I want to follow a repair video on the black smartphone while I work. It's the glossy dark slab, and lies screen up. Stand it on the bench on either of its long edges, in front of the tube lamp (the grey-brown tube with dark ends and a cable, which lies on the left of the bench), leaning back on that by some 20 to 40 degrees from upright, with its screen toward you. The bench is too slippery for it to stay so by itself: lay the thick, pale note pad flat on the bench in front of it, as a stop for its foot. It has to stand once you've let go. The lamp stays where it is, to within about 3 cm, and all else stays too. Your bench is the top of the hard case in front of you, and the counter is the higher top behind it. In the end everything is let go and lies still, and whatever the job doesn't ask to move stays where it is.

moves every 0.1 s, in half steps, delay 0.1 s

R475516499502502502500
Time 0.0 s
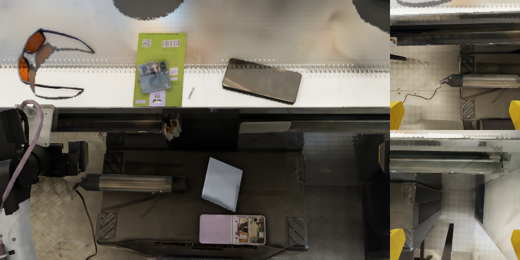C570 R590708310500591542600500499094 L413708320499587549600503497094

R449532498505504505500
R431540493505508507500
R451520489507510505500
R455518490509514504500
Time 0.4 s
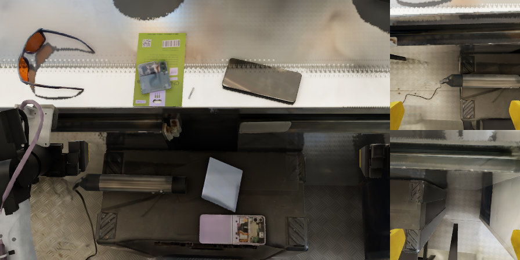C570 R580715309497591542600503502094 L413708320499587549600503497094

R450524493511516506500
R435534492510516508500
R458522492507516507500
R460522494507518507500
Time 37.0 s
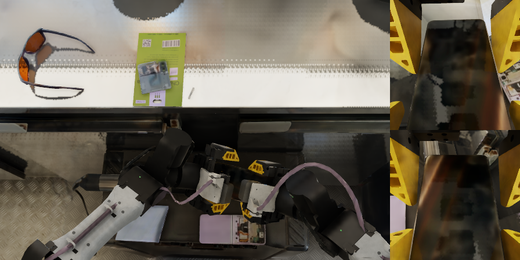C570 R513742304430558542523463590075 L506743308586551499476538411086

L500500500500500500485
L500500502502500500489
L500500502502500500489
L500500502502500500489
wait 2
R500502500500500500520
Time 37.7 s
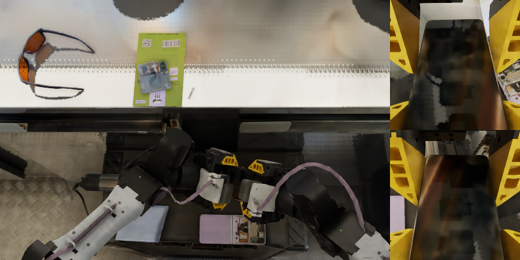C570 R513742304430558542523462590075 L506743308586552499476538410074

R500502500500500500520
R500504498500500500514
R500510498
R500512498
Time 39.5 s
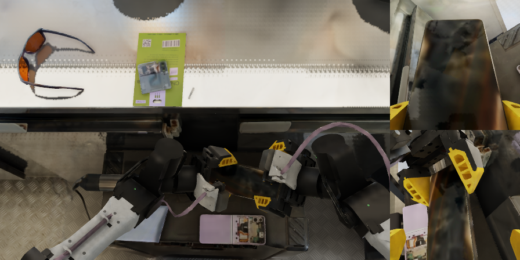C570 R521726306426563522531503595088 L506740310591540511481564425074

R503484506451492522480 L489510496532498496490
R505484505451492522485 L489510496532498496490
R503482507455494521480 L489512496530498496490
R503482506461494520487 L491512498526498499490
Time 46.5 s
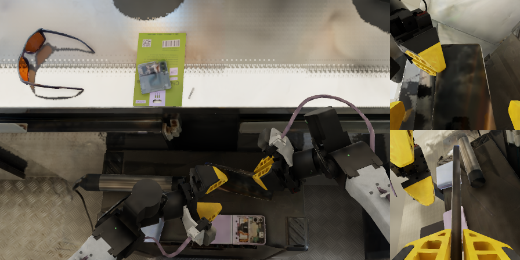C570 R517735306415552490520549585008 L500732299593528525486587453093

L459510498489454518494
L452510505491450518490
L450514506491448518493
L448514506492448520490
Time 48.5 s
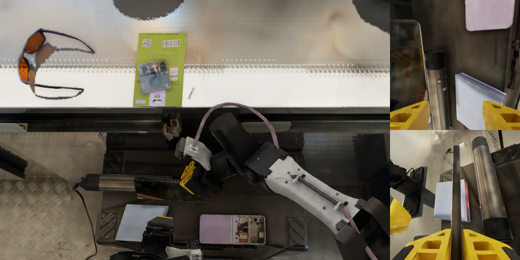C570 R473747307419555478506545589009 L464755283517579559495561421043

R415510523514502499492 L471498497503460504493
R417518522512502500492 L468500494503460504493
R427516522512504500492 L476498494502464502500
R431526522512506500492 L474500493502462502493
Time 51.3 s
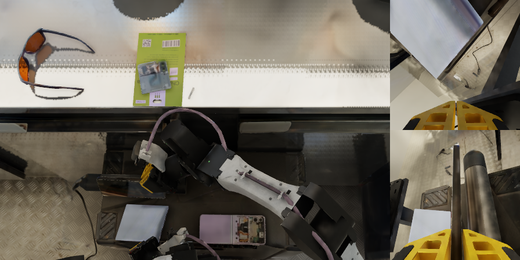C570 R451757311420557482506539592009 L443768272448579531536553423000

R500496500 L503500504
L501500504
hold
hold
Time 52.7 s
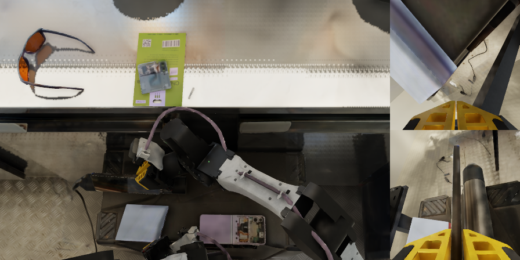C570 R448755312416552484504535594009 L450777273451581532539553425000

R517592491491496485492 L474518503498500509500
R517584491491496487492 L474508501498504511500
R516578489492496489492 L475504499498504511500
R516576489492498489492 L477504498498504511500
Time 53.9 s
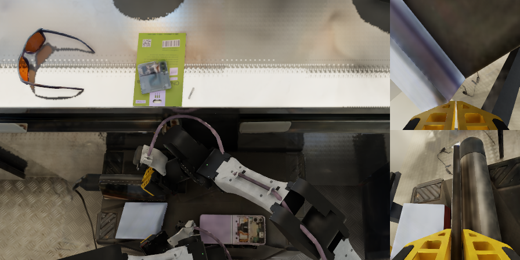C570 R450766310419556480504538592009 L447779278448578535538558428000

R504508499 L482498512503502507500
R502508500 L485500507501504506500
R502508500 L486500501501504506500
R502508500 L486500501499504506500
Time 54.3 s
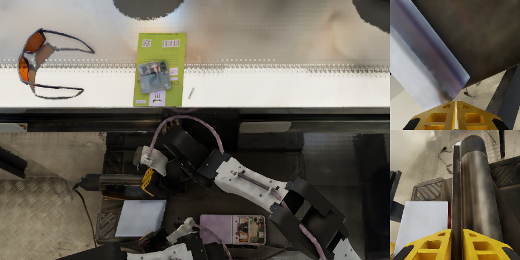C570 R450766310419556480503538592009 L447779279447577537539560430000

R502506500 L488500500499504506500
R502506500 L488500500499504506500
R502506500 L490500500
R502506500 L492500500
R502506500
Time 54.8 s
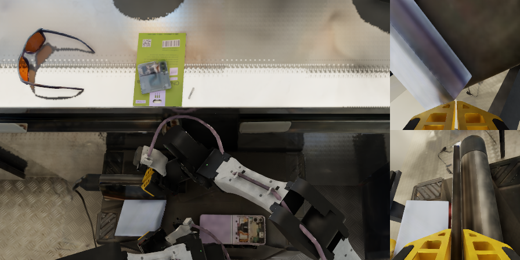C570 R450766310419556479503538592009 L446779280446575537536561430000

R502506500
R502506500
R502506500
R502506500
R502506500
R501504504 L498500500
R502502508 L498500502502498500500
R502502508
R500502508
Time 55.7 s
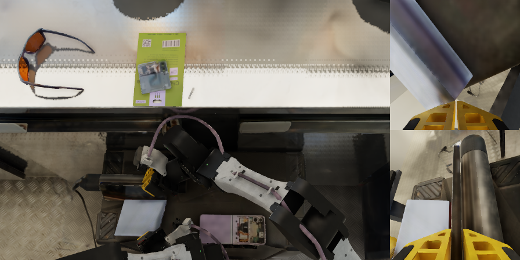C570 R450766310420556479503539592009 L445779280446575538536561429000

R500502508
R500502508
R500500508
R500502508
R500502508
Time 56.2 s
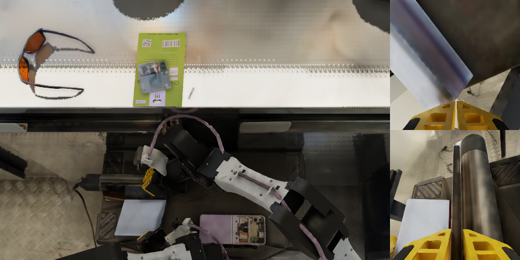C570 R450766310420556479502539592009 L445779280446575538536561429000

R497500507
R499500506
R499500506
R499502506
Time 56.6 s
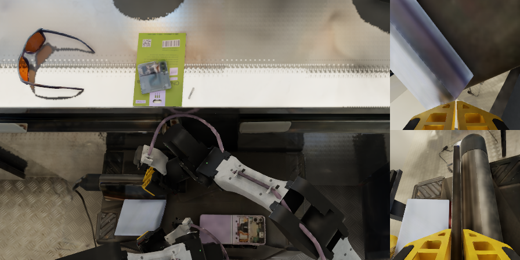C570 R450766310420556478502539592009 L445778280446575538536561430000

R499500504
R499502504
R499500504
R499500504
R499500504
hold
R500500502502502500530
R500500502502502500530
R498492502502500500521
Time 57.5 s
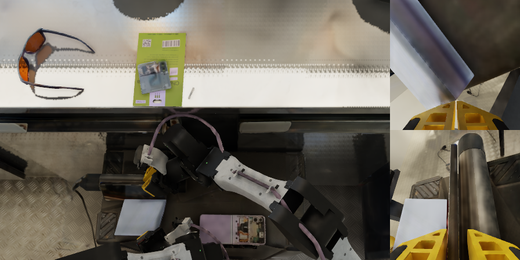C570 R450767311420557480504539592026 L445778280446575538536562430000

R498478498
R498464502505498503500
R497448507509498504500
R496428511513498506500
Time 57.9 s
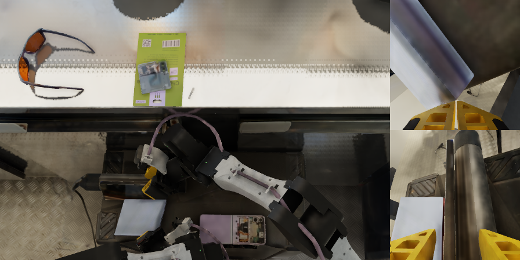C570 R451768312421559480506538592037 L445778280446575538536562430000

R495406515516498507500
R516372511527496511500
R537342503535496514500
R533352500531496514500
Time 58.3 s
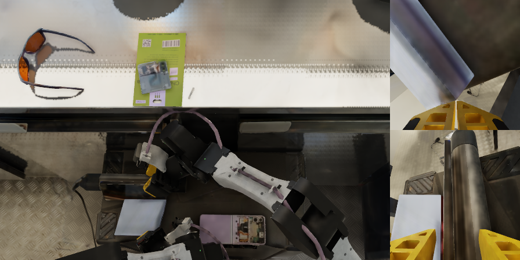C570 R453763313424563484507533594037 L445778280446575538536562430000

R545368489527496515500
R561406478520496510500
R574432473515496505500
R555436481512496508500
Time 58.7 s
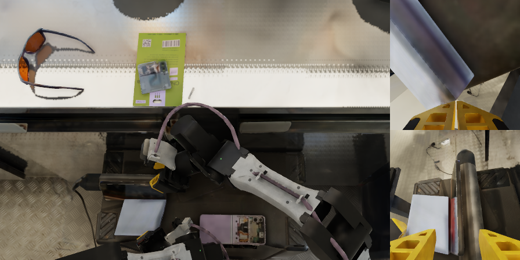C570 R460751313423562490506523597037 L445778280446575538536562430000

R545430481512496510500
R542434477510496510500
R542438474510494508500
R538440476508496509500
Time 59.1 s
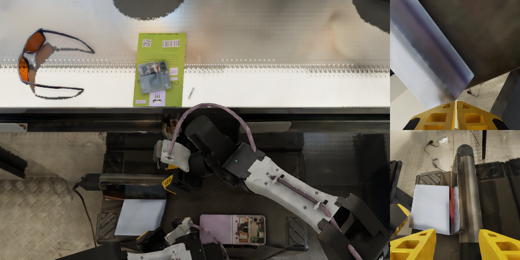C570 R467748312423563492506520598037 L445778280446575538536562430000

R533442479508496509500
R529446480506496509500
R527448481506496509500
R526450479506496509500
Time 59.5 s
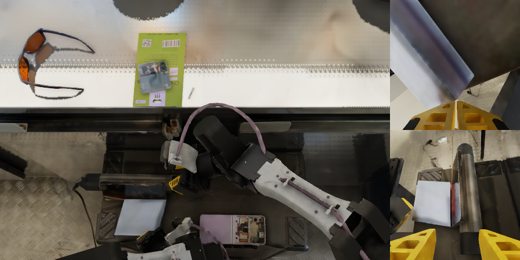C570 R471746311423563493506518598037 L445778280446575538536562430000

R526450477506494509500
R524450477506494509500
R519450480506494509500
R514454479504496509500
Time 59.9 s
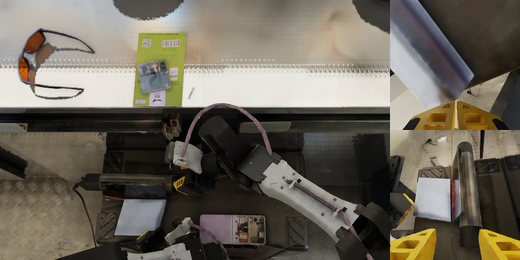C570 R473745311423564494506516598037 L445778280446575538536562430000

R510454480504496509500
R508456480502496510500
R509454482504496509500
R509454482504496509500
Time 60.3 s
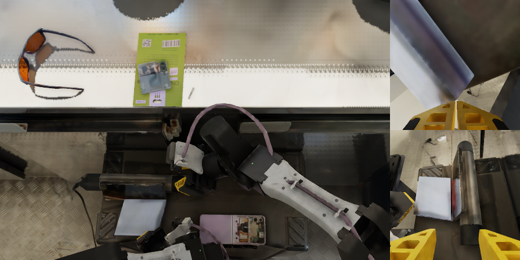C570 R474744310423564494506516599037 L445778280446575538536562430000

R507458484502496510500
R504470487502496508500
R500490490
R499502496
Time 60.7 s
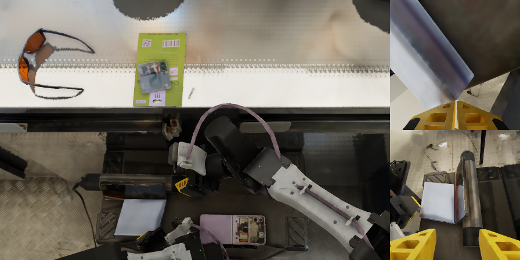C570 R475739309421560494504514599037 L445778280446575538536562430000

hold
hold
hold
hold
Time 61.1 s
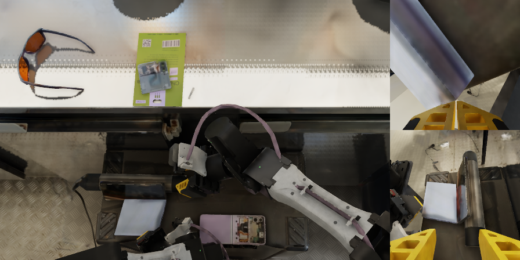C570 R475739308420560493503515599037 L445779280446575538536561430000

L501500496498502500500
L502502491496502499500
L502502491
L501502494
L501502494
L501502494
L501502494
L501500494
L501500494
L501500496
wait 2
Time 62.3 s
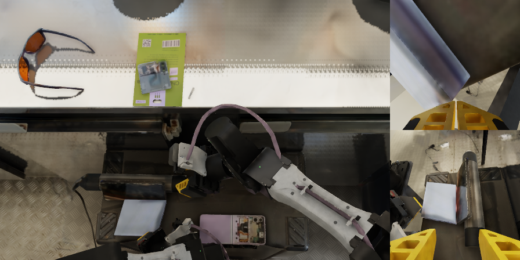C570 R475739308420560494503515599037 L445779279446576537537560429000

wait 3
L499498504
L497496507502500502500
L497496507
L499498506
L499498506
L499496506
L499498504
L499498504
L499498504
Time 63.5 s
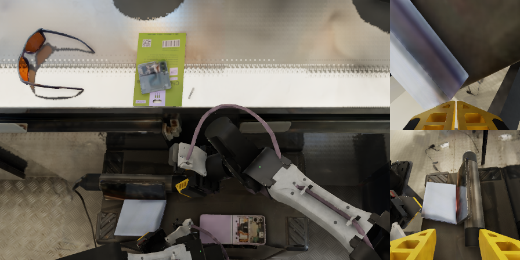C570 R475739308420560493503515599037 L445779279446576537536560429000

L499498504
hold
hold
hold
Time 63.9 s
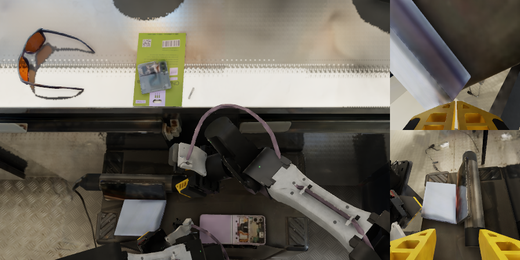C570 R475739308420560493503515599037 L445779280446575538535561429000

L498498502
L499498504502498500500
L499498504
hold
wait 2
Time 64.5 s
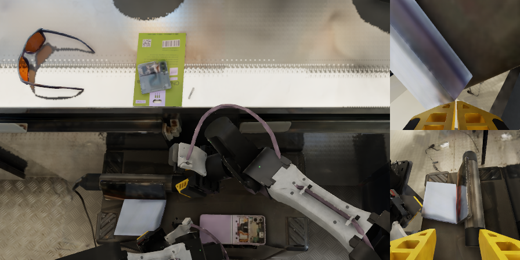C570 R475739308420560493503515599037 L445779280446575537536561429000

L504500497
L505502493498500498500
L506504489
L507504484495502497500
L505504485
L505504485
L504504487
L504504487495498497500
L504504487495498497500
L504504487495498497500
L504504489
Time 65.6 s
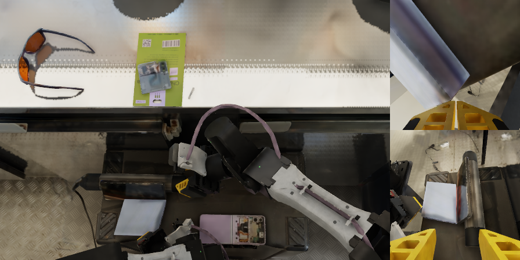C570 R475739308420560493503515599037 L445779279446575537535561429000

L502504491
L501502494
hold
hold
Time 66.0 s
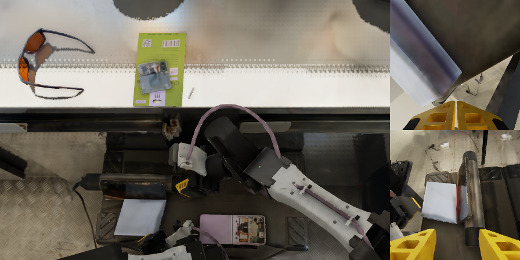C570 R475739308420560493503515599037 L446779278446576536536559428000

hold
hold
L500488498
L499476496
L500454500
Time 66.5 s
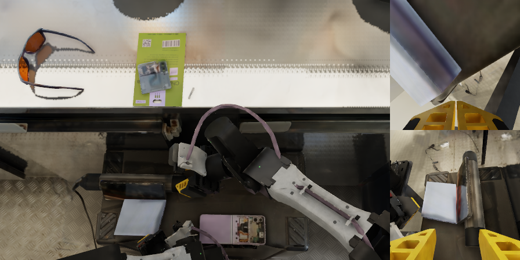C570 R475739308420560493503515599037 L445778277446576535536559428000

L507438505
L518426511501500494514
L521424514501500494509
L520420517501502494534
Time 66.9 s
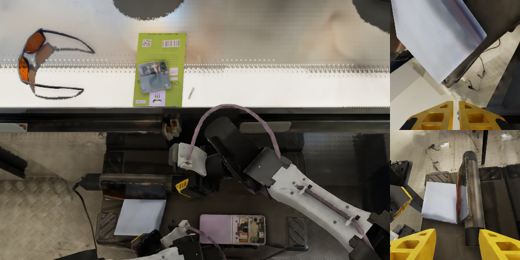C570 R475739308420560493503515599037 L444766277445576535535559428010

L514416518501502496527
L513442516501502496513
L513472516
L511490512
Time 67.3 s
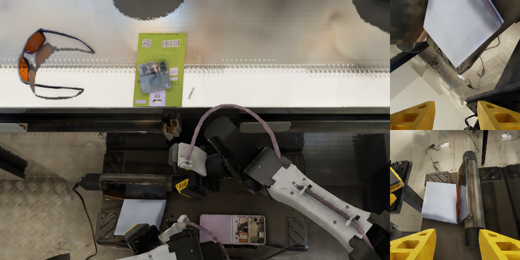C570 R475739308420560493503515599037 L445757278446577534538559428036

L507490513
L509490513
L509492513
L506494511
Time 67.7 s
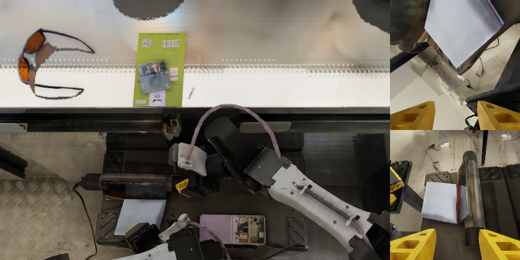C570 R475739308420560493503515599037 L446756278447577535538558428036

L502496508
L501498504
hold
hold
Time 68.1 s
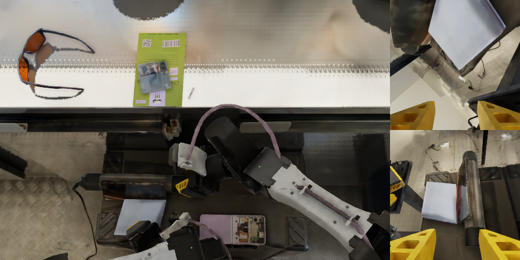C570 R475739308420560493503515599037 L446755279447577536537559428036

hold
hold
hold
hold
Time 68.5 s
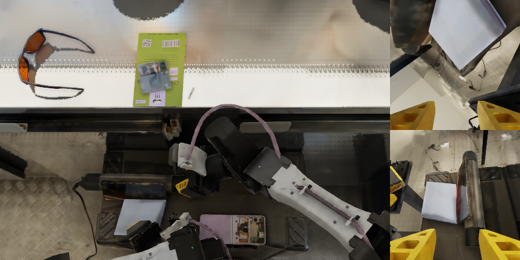C570 R475739308420560493503515599037 L446755279446577536536559428036

hold
hold
hold
hold
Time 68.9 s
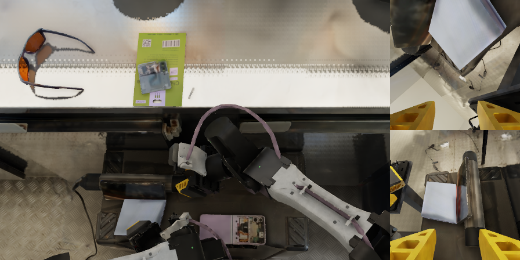C570 R475739308420560493503515599037 L446755279446577536536559428036

hold
hold
hold
hold
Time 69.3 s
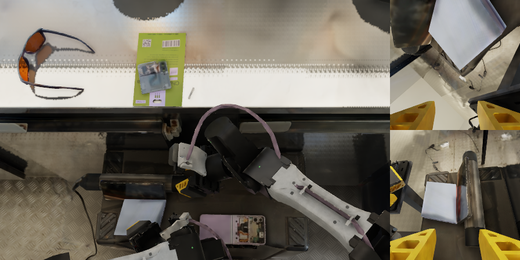C570 R475739308420560493503515599037 L446755279446577536536559428036

done
